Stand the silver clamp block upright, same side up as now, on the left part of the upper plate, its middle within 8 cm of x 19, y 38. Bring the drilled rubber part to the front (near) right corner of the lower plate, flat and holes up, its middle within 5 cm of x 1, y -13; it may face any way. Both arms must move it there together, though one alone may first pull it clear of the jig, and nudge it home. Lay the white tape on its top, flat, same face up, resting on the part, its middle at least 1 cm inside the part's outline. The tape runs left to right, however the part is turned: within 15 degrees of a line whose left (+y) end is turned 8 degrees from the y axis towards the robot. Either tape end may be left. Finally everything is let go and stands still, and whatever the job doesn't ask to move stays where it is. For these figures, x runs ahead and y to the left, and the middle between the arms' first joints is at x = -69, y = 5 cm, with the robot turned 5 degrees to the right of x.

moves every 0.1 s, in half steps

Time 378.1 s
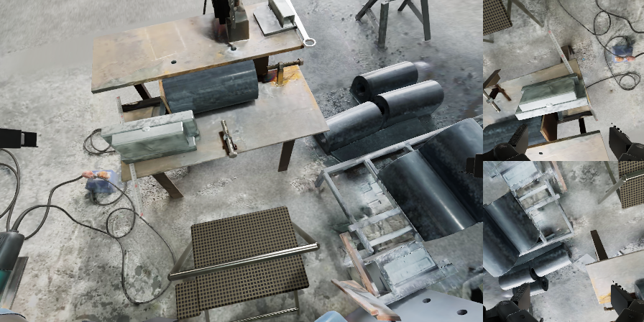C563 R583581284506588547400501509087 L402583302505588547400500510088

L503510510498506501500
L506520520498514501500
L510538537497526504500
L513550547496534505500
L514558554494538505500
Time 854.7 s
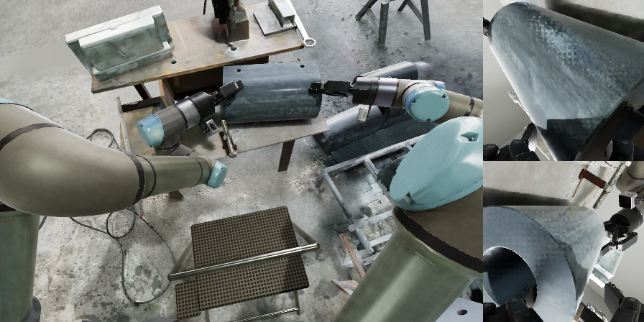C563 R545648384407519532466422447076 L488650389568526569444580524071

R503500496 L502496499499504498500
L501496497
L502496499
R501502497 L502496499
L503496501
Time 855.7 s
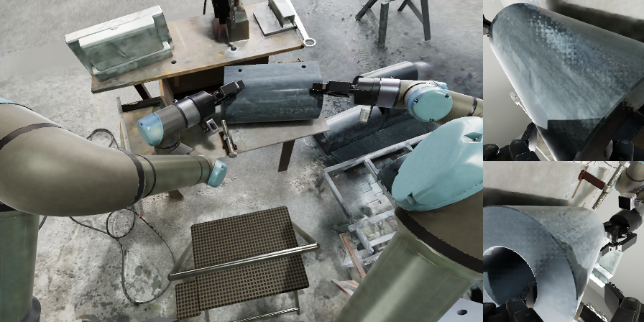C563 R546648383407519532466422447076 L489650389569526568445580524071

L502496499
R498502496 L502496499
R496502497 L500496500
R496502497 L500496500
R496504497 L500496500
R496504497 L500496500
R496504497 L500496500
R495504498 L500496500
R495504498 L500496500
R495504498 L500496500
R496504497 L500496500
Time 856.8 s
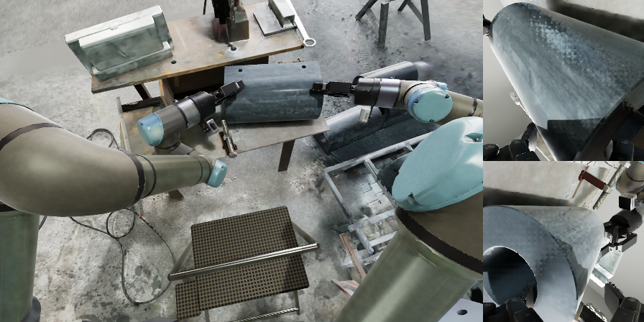C563 R546648383407519532466423447076 L489650389569526568445580524071

R496504497 L500496500
R496504497 L500496500
R495504498 L500496500
R495504498 L500496500
R495504498 L500496500
R496504497 L500496500
R496504497 L500496500
R495504498 L500496500
R495504498 L500496500
R495504498 L500496500
R496504497 L500496500
R496504497 L502496499
R496504497 L502496499
R499504498 L504496498
R499504498 L504496500
R499502498 L506496499
R499504498 L504496498
R501502497 L504496498
R500502496 L504498498
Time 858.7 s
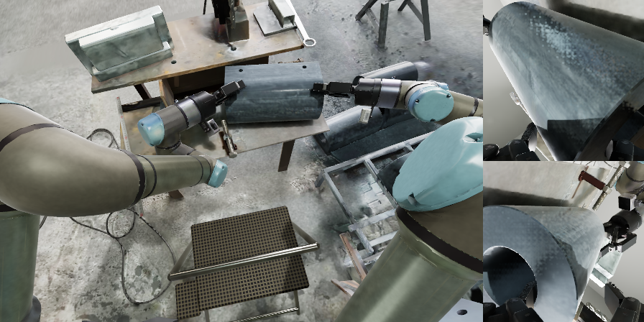C563 R546648383407519532466422447077 L490650389569526568445580524071

R500502496
R501502497 L500498500
R501502497
R503502496
R503502496 L502498499
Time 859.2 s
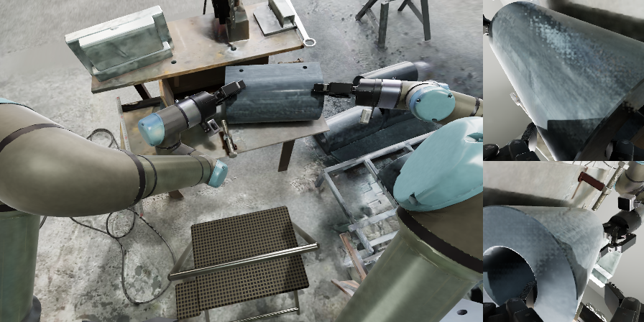C563 R547648383407519532466422447076 L490650389569526568445580525071

R503502496 L504496498502502499500
R503500496 L504496498
R503500496 L505496497
L504496498
R501502497 L504494500
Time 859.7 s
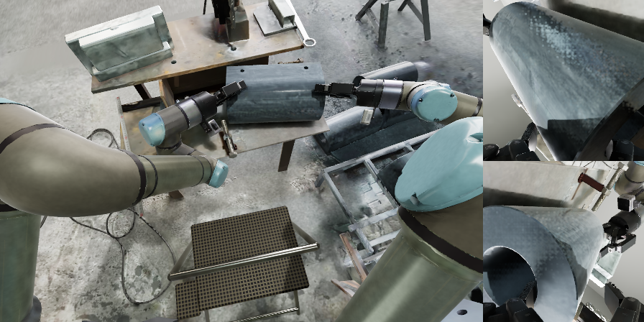C563 R547648382407519532466422447076 L491650389569526567446580525071

R500502496 L504494498
R500502496 L504494498
R500500496 L502492499
L502492499
R500500496 L504494498500502500500
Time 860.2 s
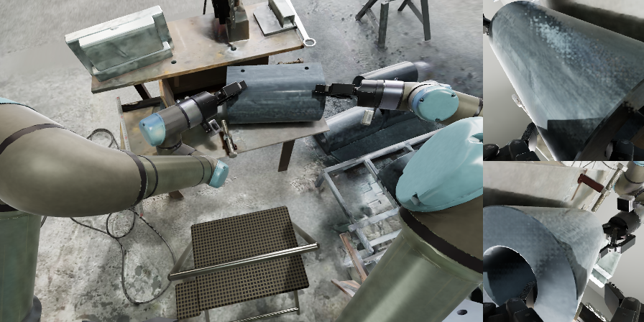C563 R548648382407519532466422447076 L491650388569526567446580525071

R500502496 L504494498
R500502496 L505494497
R500502496 L504496498
R500502496 L504496498
R500502496 L504496498
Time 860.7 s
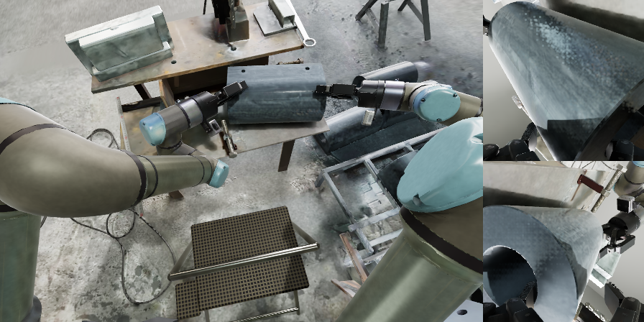C563 R548647381407519532466423447076 L492650388570526567446580525071

R501502497 L502498499
R500502496
R500502496
R502502495
R503502496 L504496498500504500500
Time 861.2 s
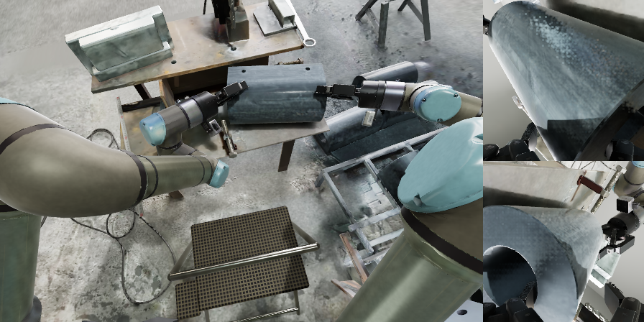C563 R548648381407519532466422447076 L492650388570526567446580525071

R503502496 L504496495
L504496495
R501502497 L505494497
R500502496 L505494497
R502502495 L507494496
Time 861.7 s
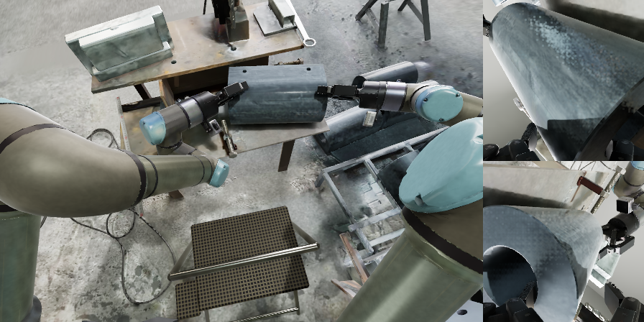C563 R549648380407519532466423447076 L492650388571527566446580526071

R500502496 L505492497
L504492498
R498502496 L504492498
R500502496 L503492496
R500502496 L504492495502502499500
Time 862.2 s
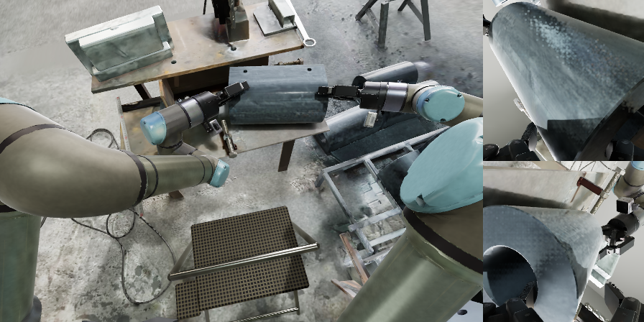C563 R550648380407519532466423447076 L493650388571527565446580526071

R500502496 L504494495
R500502496 L505496497
R500502496 L505498497
R500502496 L505498497
R500502496 L504498498
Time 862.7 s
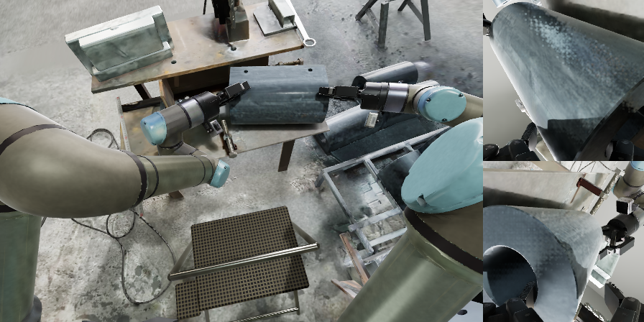C563 R550648379407519532466423447076 L493649387571526565446580526071

R500502496
R500502496 L502500499
R500502496
R500502496
R500502496 L503498496500504500500
R502502495 L503496496
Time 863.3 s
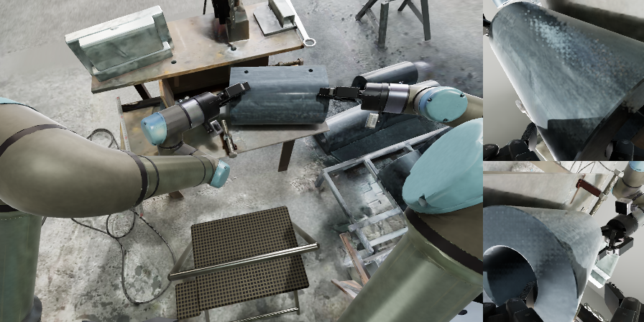C563 R550648378407519532466422447076 L494650387572526565446580527071

L503496496
L504494498
L504494498
R501500497 L505494497
L505494497
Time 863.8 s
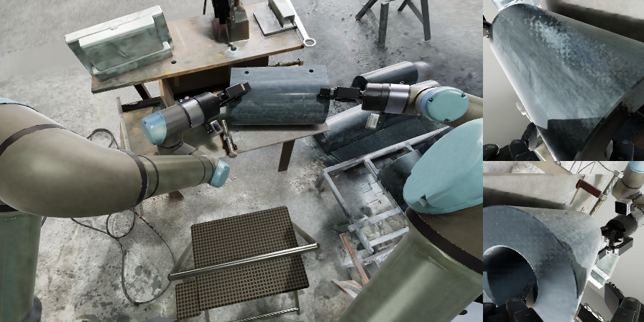C563 R551648378407519532466422447076 L494650387572527564446580527071

R500500496 L507492496
L505494497
R500502496 L505494497
L503494496
L503494496
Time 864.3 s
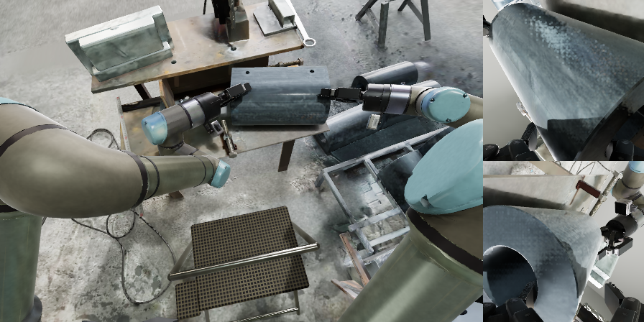C563 R551648378407519532466423447077 L495650386572527564446580527071

R498502496 L503494496
R498502496 L504494498
R498502496 L504494498
R500500500 L500500500
L500500500
R500502500 L500502500
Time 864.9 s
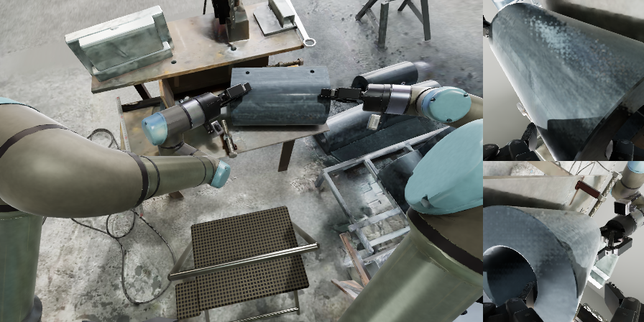C563 R551648377407519532466422447077 L495650386572526564446580527071

R500504500 L497504499
R503506501 L508504498
R503508501 L508504498
R503510501 L508504498
R506504504 L513504495
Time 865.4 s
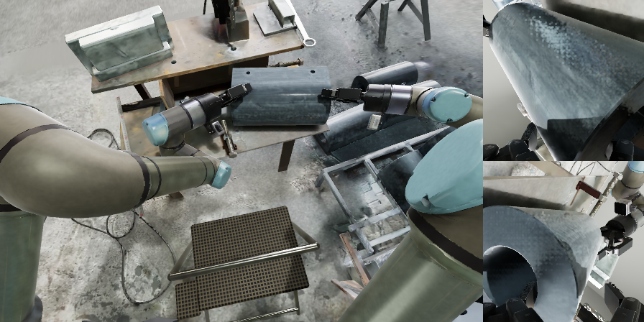C563 R552648377407519532466423447076 L495650386572526564447580527071

R512496510 L512504496
R511498508 L520504494
R505502506 L522504495
R503508501 L518506495
R501510502 L511506495
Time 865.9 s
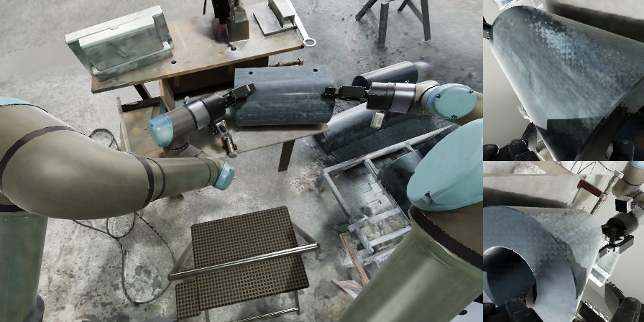C563 R554647379407519532466423447077 L498650386572526565446580527071

R498508501 L504506495
R498508501 L504506494
R497506499 L504506495
R497506499 L503506496
R497506499 L503504496
R496506500 L503504496
R496506500 L503504496
R497506499 L503504496
R497506499 L503504496
R497506499 L503504496
R496504500 L503504496
R496504500 L503504496
R496504500 L503504496
R497504499 L503504496
R497504499 L503504496
R497504499 L503504496
R497504499 L503504496
R498502496 L503504496498500501506
R498502496 L503504496498500501506
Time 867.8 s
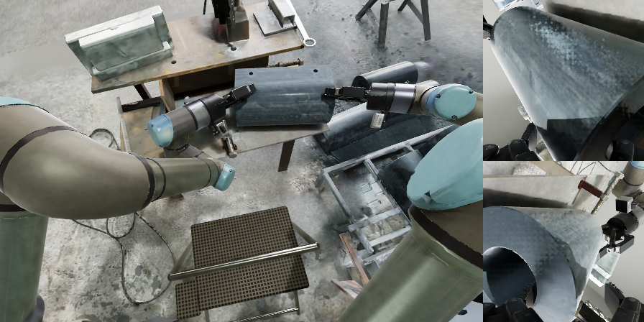C563 R554648378407519532466422447077 L498650386572526564447580527074

R498500496 L503504496498500501508
R499498498 L500504500
R498498496
R498498496
R500498496
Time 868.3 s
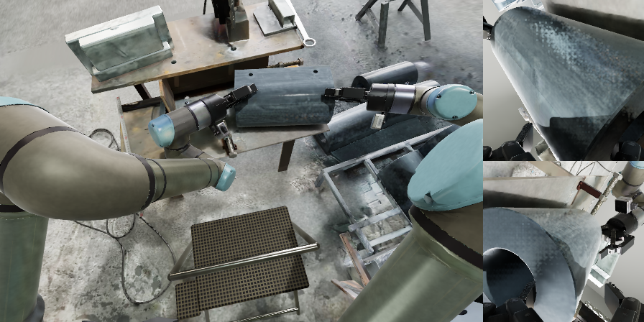C563 R554648378407519532466422447077 L499650385572526564446580527079

R500498496
R500500496 L502502499
R500500496
hold
R500498496
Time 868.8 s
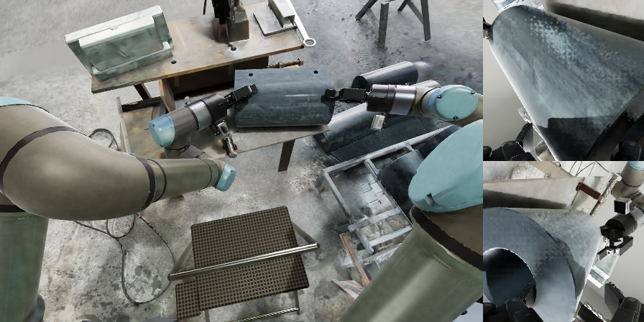C563 R554648377407519531466422447076 L499651385572527564446580527079

R500500496
R500500496
R498500496 L502498499
R498500496
R498500496
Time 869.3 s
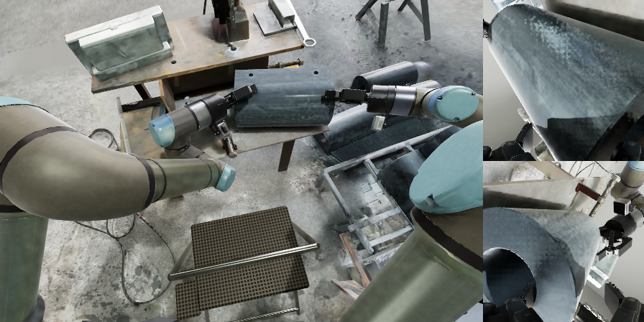C563 R554648376407519532466422447076 L499651385572527564446580527079

R500500496
R498500496
R498500496
R498500496
R497500495
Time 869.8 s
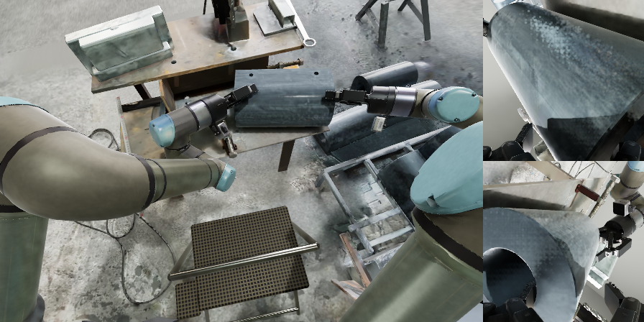C563 R554648375407519532466422447077 L499651385572527564446580527079

R497498495
R498498496
R498498496
R498498496
R497498495
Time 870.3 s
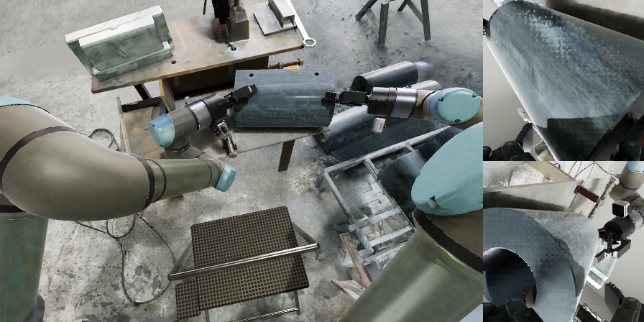C563 R554648375407519532466422447077 L499651385572527564446580527079

R497498495
R497498495
R498498496
R498498496
R498498496
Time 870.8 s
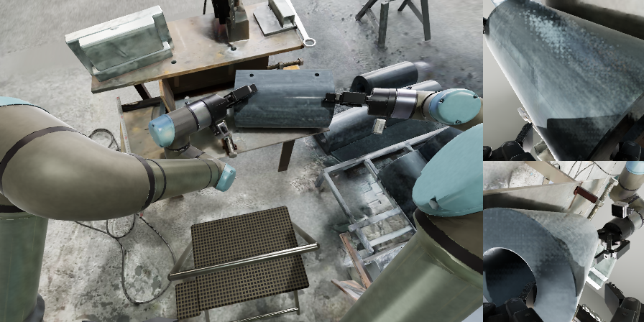C563 R554648374407519532466422447077 L499651385572527564446580527079

R497498495
R495498496
R495498496
R496498497
R495498496
R495498496
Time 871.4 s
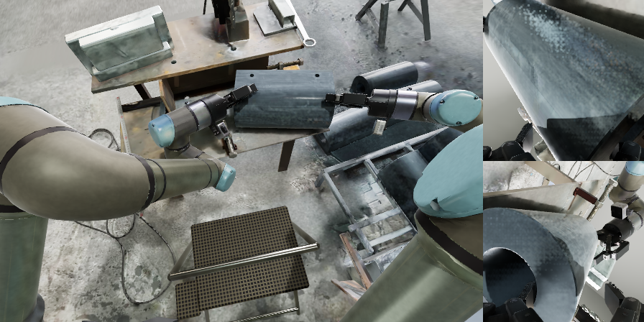C563 R554648373407519532466422447077 L499651385572527564446580527079

R495498496
R495498496
R495498496
R495498494
R495498494
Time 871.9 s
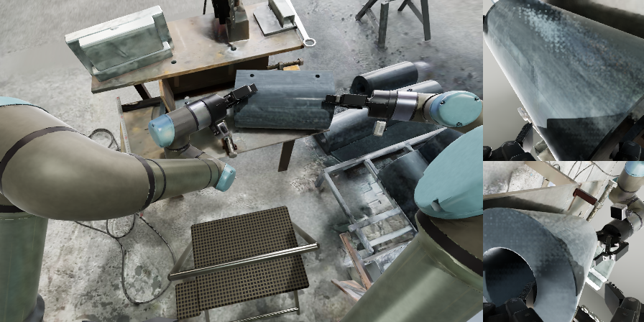C563 R554648372407519532466422447077 L499651385572527565446580527079

R495498494
R495498496 L504500498
R495498496 L504500498
R495498496 L504500498
R495498496 L504500498
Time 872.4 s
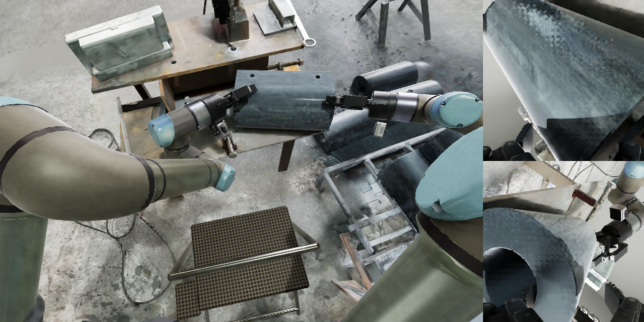C563 R554648371407519532466422447077 L499651385572527564446580527079

R495498496 L504500498
R495498494 L504500498
R495498494 L504500498
R493496495
R493496495
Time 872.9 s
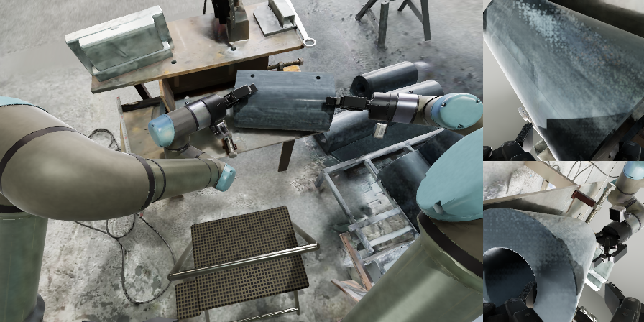C563 R554648370407519532466422447077 L499651385572527564446580527079

R493496495
R493498495
R492498497 L504500498
R492498497 L504500498
R492500497 L504500498
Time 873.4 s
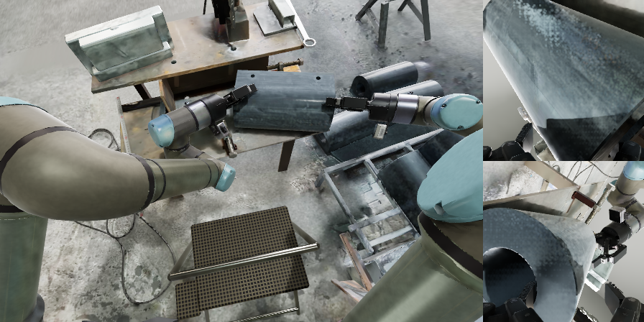C563 R554648370407519532466423447077 L499651385572527564446580527079

R492500497 L504500498
R492500497 L504500498
R500500500 L500500500
R500500500
R500502500
R502506499
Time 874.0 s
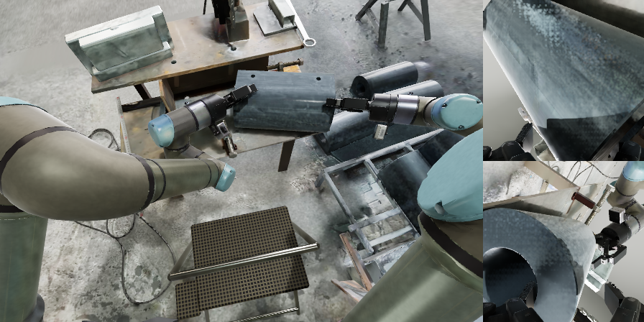C563 R554649370407519531466422447076 L499651385572527564446580527079

R503508501
R503508501
R503510501
R504500503
R504500503
R504500503
R504502503
R504500503
R504502503
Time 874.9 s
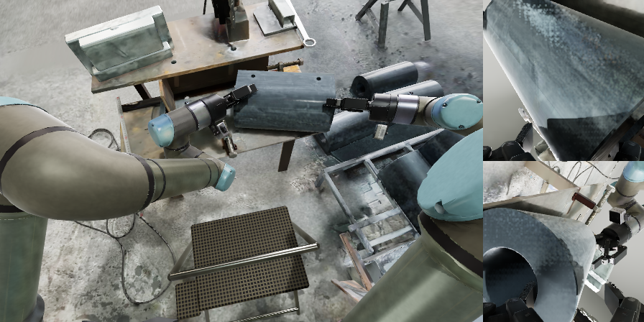C563 R554649370407519531466422447076 L499651385572527564446580527079

R504500503
R503502501
R503502501
R503502501
R504502503
R504502503
R503504501
R503506501
R503508501 L498500501500500500508
R503508501 L496500500500500500508
R503510501 L491500500500500500508
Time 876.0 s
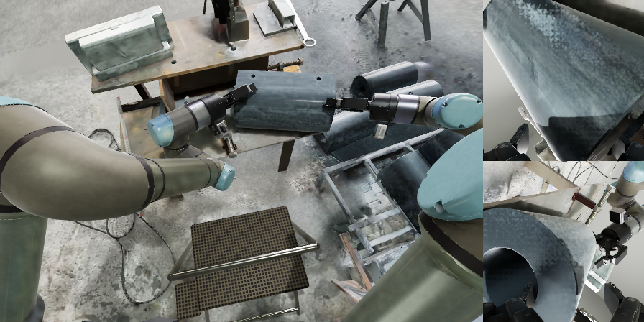C563 R554649370407519531466423447076 L498650386572527564446580527087

R503512501 L488502499
R505512502 L482502500
R509514500 L479500502
R527512495 L465496502
R543510492 L456492502
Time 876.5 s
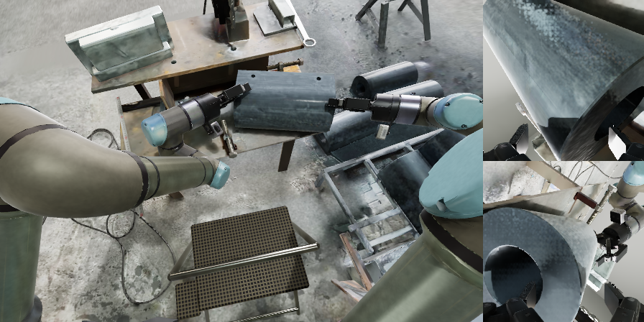C563 R557649370407519532466423446076 L493650386572526564446580527087

R555506490 L448480500
R554504488 L450468499
R561484475497500495500 L451440492
R566468462494500488500 L452420489
R568446449493500481500 L448412477
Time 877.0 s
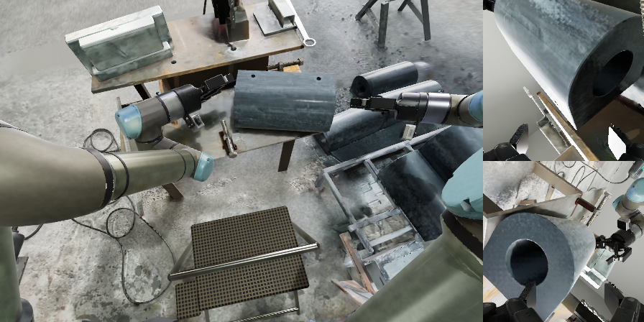C563 R571644365408524532462424448076 L481638385572527564446580527087

R568438445493498481500 L442418469497500504500
R543432435491498478500 L425432446488496515500
R520430429489500474500 L411438431480492526500
R464438426487500466500 L399450417476492532500
R429446426486500460500 L397454413476492532500
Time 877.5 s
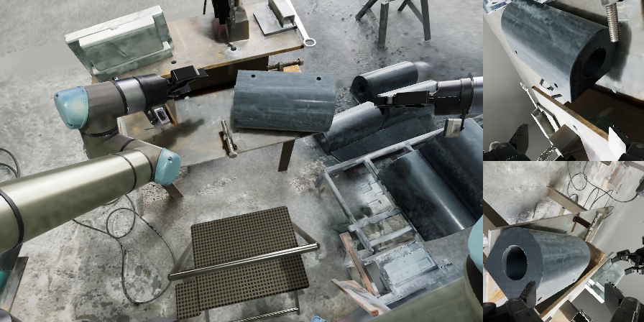C563 R575628350416546529446431452076 L463624372563545563433573515087

R394458429484498461500 L395460410476492532500
R388462431485500463500 L397458409475492531500
R381470435486498464500 L395460410475492531500
R379472439487500462500 L395460410475492531500
R376482442485498463500 L392466412476492532500
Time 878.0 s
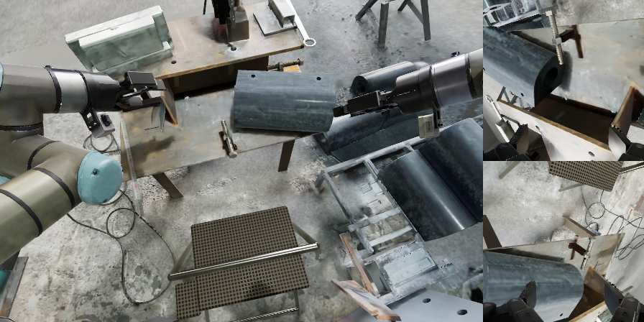C563 R551619337432569523429444457076 L441615353547569556418557499087

R374488448485500463500 L390468412474492533500
R371498454487498466500 L386468417474492533500
R368502457489500470500 L384470418476492532500
R367512465491500473493 L381476421481494525500
R366518470490500476493 L380478424487496518500
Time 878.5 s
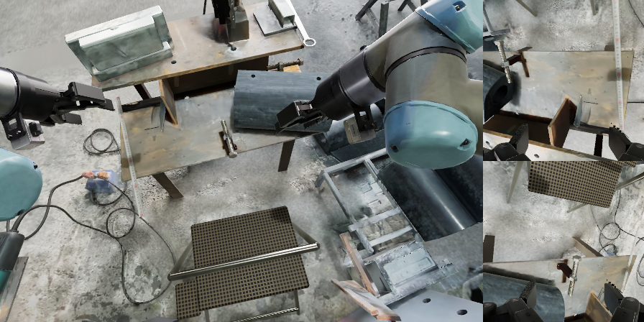C563 R517617326454587516416463461072 L412608332522588543406531485087

R367528476490500476490 L378482428490496512500
R366532479490500476500 L379484430490498512500
R366536483492500475493 L376490433490498512500
R366536483492500475500 L374492434490498512500
R366536483490500476493 L372496435490496512500
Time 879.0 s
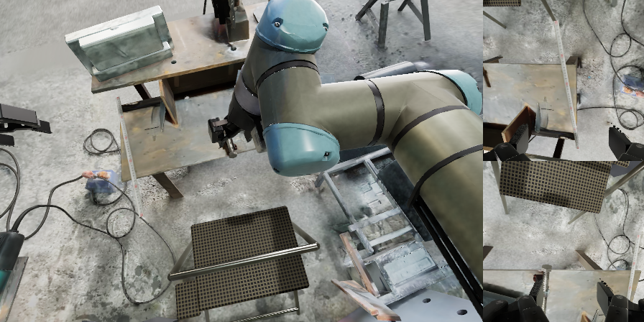C563 R486622321471595510410477463061 L383605317512592536404520480087

R366536483490500476500 L373496437490496512500
R366538483490500476493 L374496439490496512500
R366540483492500475500 L372496438490498512500
R369544486491500473492 L372498438490498512500
R368550489491500473500 L372498438490498512500
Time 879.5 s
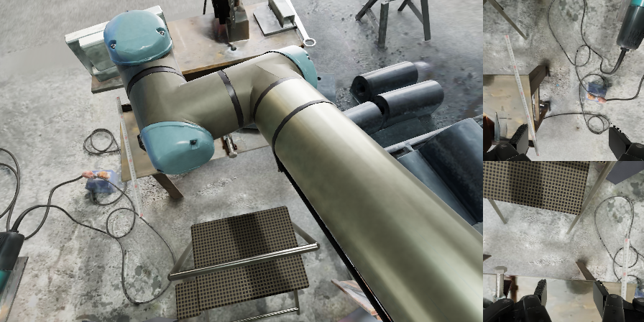C563 R455629317490599504407492464052 L353604303502596529403509477087

R376556494491500478494 L375498440490496512500
R377562498493500481500 L378498441490496512500
R387568504495500489500 L402500454493498508500
R391574506496500493500 L427500463495498507500
R400582511 L464502482
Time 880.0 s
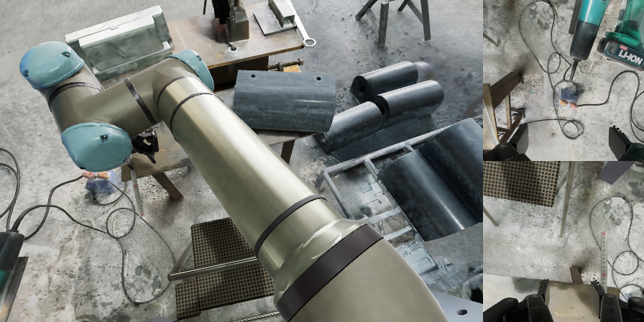C563 R427641318499600500407499464048 L330603292494597524403500475087

R400586515 L487502491
R406590519
R407592521
R423580517
R439568513
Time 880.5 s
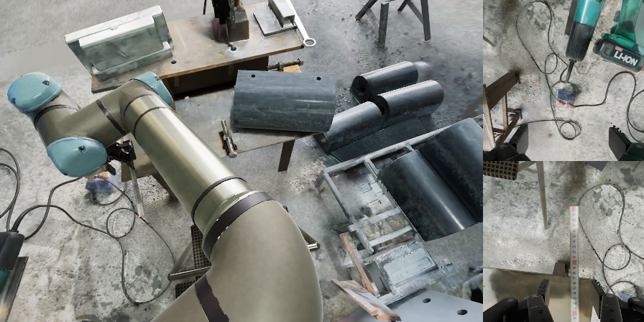C563 R406658322499600500407499464048 L329603292493597524403500474087

R470542507
R490526503
R504514500
R504512500
R503512501
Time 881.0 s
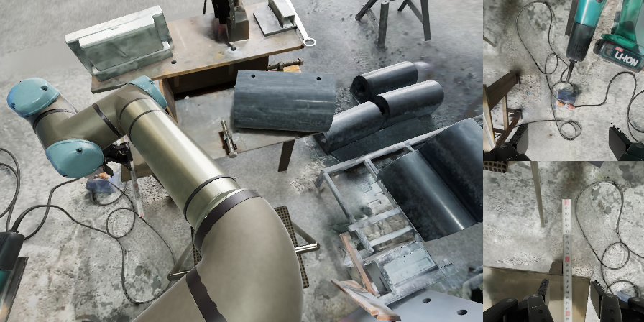C563 R403661322500600500407500464048 L329604291493597524403500474087

R503510501
R502506499
hold
hold
hold
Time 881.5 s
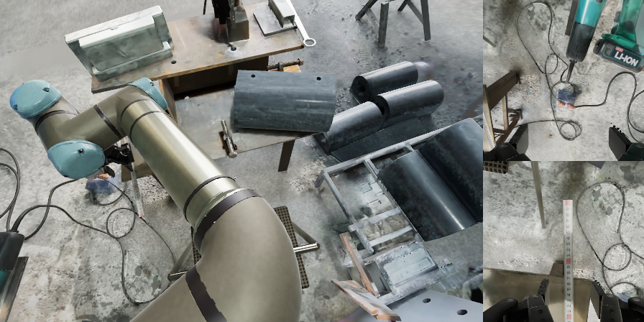C563 R404662322500600500407500464048 L329604291494597524403500474087

hold
R500526500
R501552497
R504584494
R504596491500498500500
R503586492
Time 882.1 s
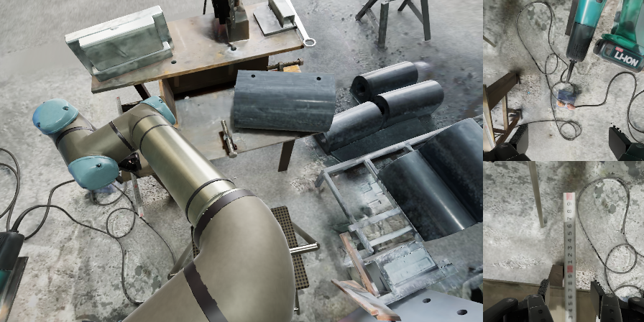C563 R404676321500600500407500463048 L329604291494597524403500474087

R501566493
R500550496
R501546497
R499530498
R501516497
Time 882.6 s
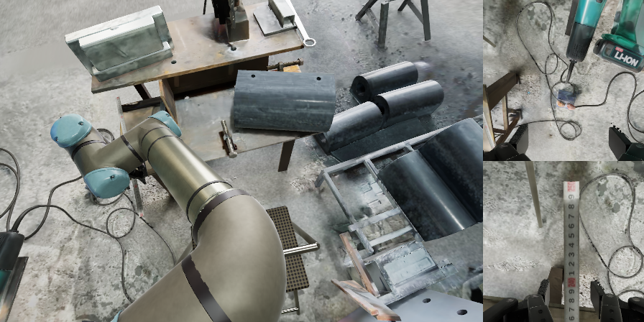C563 R404685321500600500407500463048 L329604291494597524403500474087

R501506497500500500460
R499504498500500500460
R499502498500500500460
R499500498500498500469
R501502497499500498484
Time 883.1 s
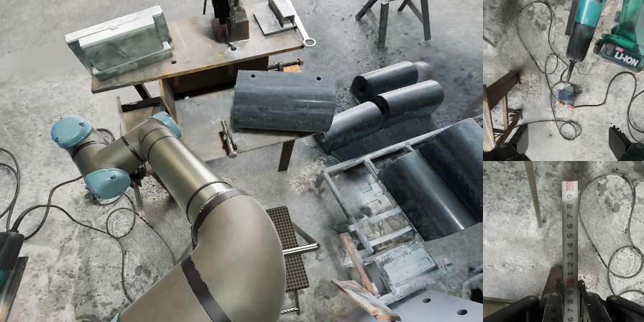C563 R404686321500600500407500463016 L329604291494597524403500474087

R502502499500500500484
R500502500500500500484
hold
hold
hold
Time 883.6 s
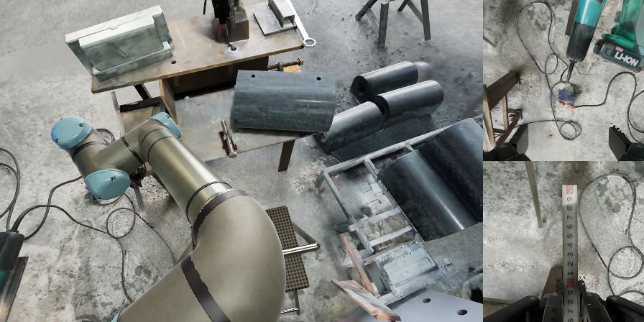C563 R404686321500600500407500462016 L329604291494597524403500474087

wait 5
R500476500
R502454499
R500434500
R498430501
R498454501
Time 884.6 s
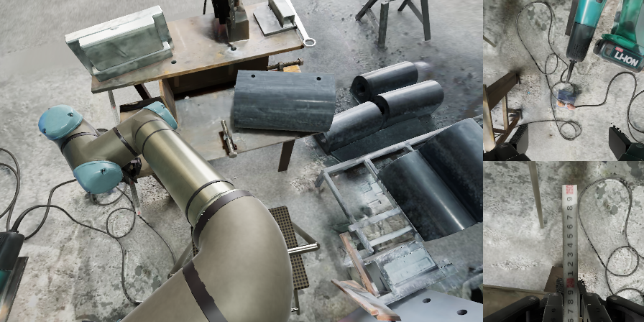C563 R404676321500600500407500463016 L329604291494597524403500474087

R500478500
R500494500
R498494501
R498494501
R498494501
R500496500
